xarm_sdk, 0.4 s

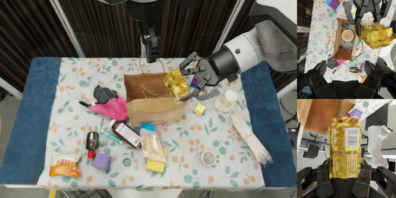R 460 -89 346, -40 83 -39, -86 -49 -15, 49. L 506 2 474, 0 0 -100, -96 -29 0, 76. Camera 200 -25 860, 40 4 -92, 6 -100 -2
right.set_servo_cartesian([459.6, -89.4, 345.7, -159.4, 65.3, -41.8])
right.set_gripper_position(493)
left.set_servo_cartesian([506.3, 1.5, 473.5, -180.0, -0.2, -73.3])
left.set_gripper_position(758)

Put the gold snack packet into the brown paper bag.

right.set_servo_cartesian([488.6, -56.6, 349.8, -164.1, 73.7, -51.4])
left.set_servo_cartesian([517.7, -14.0, 484.8, -180.0, -0.2, -71.8])
left.set_gripper_position(760)
